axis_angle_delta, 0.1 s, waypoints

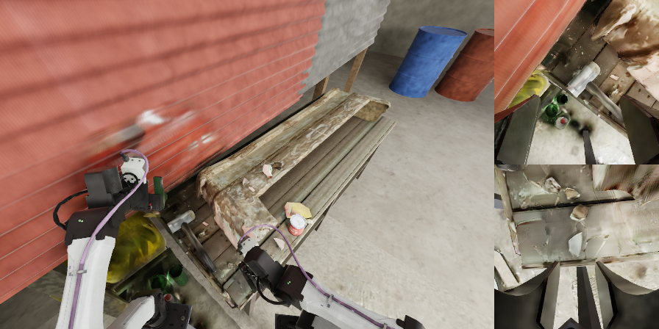R 137 -64 94, 44 43 -79, 71 -71 1, 39. L 278 291 323, 85 -1 -53, -2 -100 0, 87. Camera -86 -47 869, 70 5 -71, 8 -100 1

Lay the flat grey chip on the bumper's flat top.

right position: 0.4 0.7 0.2; rotation: 0.79 -0.61 -0.06 5.4; gripper: 4.0
left position: 0.0 0.0 0.0; gripper: 8.7
